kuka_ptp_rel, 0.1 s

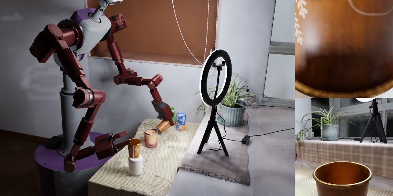R joints -5 71 84 63 -41 -133 2, 403 -346 213, 82 48 30, 50 -86 0, 92. L joints 25 95 115 75 17 -89 -72, 471 191 83, 32 29 -90, -74 67 -4, 72. Camera 1000 -1676 957, -32 88 -34, 94 34 0

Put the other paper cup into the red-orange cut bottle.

R: GRIP(91.7)
L: PTP_REL {A1 0.30, A2 -0.45, A3 5.22, A4 0.81, A5 5.15, A6 2.23, A7 -1.96}
L: GRIP(70.2)
